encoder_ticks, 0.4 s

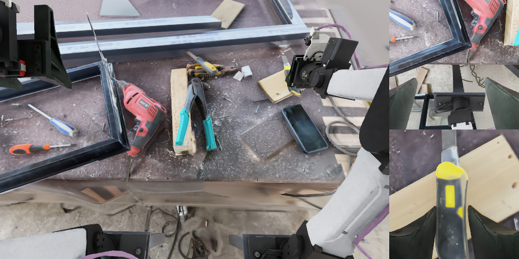R joints -15 123 76 11 -13 -9, 537 -336 38, 81 2 -58, 2 -100 -1, 38. L joints 12 86 111 -88 6 9, 275 275 316, 46 -1 -89, 2 -100 2, 87. Camera 52 1 570, 46 2 -89, 2 -100 -1
1882,3449,2908,2172,1903,1948,38,2184,3030,3311,1047,2115,2148,87

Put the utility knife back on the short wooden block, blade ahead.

1882,3425,2908,2171,1904,1951,70,2184,3030,3311,1047,2115,2148,87
